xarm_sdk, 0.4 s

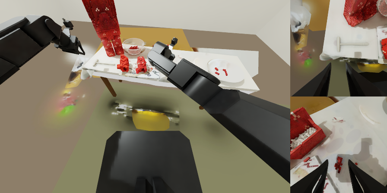R 717 -137 49, 46 -47 -75, -71 -70 0, 49. L 690 410 128, 43 -5 -90, -12 -99 0, 35. Base. Camera 219 27 417, 50 -1 -87, 0 -100 1
right.set_servo_cartesian([716.8, -136.6, 49.2, -179.8, -41.1, -45.7])
right.set_gripper_position(414)
left.set_servo_cartesian([690.3, 410.3, 127.5, -179.8, -25.4, -7.1])
left.set_gripper_position(300)
base.move(0.0, 0.0, 0.0)

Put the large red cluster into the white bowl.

right.set_servo_cartesian([713.8, -141.3, 24.3, -179.7, -36.7, -46.0])
right.set_gripper_position(380)
left.set_servo_cartesian([690.3, 410.1, 127.6, -179.8, -25.5, -7.1])
left.set_gripper_position(303)
